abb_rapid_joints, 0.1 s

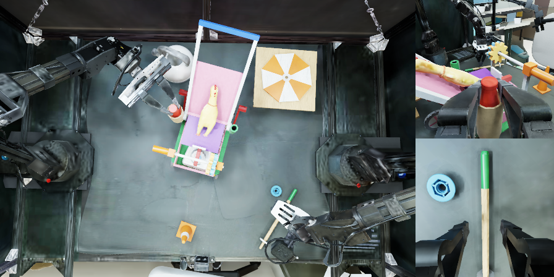R joints 35 -8 46 1 48 -21, -154 -258 43, -4 2 -100, -56 -83 0, 36. L joints 52 14 24 -88 94 127, 135 82 232, -69 -72 3, -72 69 1, 15. Camera 11 3 855, 8 -1 -100, 1 -100 2
T_ROB_R: MoveAbsJ [35.1,-7.6,45.9,0.7,48.2,-20.7], vmax, fine, tool0;
T_ROB_R: g_MoveTo 36.1;
T_ROB_L: MoveAbsJ [51.5,14.1,23.7,-88.3,93.9,126.9], vmax, fine, tool0;
T_ROB_L: g_MoveTo 15.4;

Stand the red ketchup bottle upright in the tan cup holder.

T_ROB_R: g_MoveTo 35.5;
T_ROB_L: MoveAbsJ [51.5,15.0,24.1,-88.2,93.9,127.5], vmax, fine, tool0;
T_ROB_L: g_MoveTo 40.4;
